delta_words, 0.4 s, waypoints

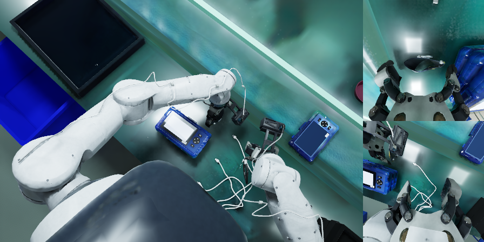R 277 835 107, 16 89 44, 95 0 -33, 81. L 155 1001 273, 9 98 -17, -63 -8 -77, 119. Camera 1020, 0 97 24, 100 0 0

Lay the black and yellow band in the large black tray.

R right 0 open 1 L left 1 down 3 near 3 tipaway 0 close 18
